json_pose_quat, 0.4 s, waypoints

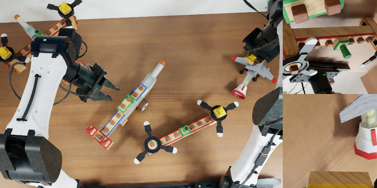R 411 -355 203, 6 -1 -100, -78 -63 -4, 31. L 294 107 239, -17 -63 -76, 68 -63 37, 28. Camera 30 27 893, 36 -1 -93, -5 -100 -1
{"right": {"position": [0.411, -0.355, 0.203], "rotation": [0.008, -0.902, 0.430, -0.029], "gripper": 0.031}, "left": {"position": [0.294, 0.107, 0.239], "rotation": [0.285, 0.879, 0.324, -0.201], "gripper": 0.028}}

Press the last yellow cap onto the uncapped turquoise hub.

{"right": {"position": [0.380, -0.204, 0.223], "rotation": [0.013, -0.967, 0.253, -0.032], "gripper": 0.000}, "left": {"gripper": 0.030}}
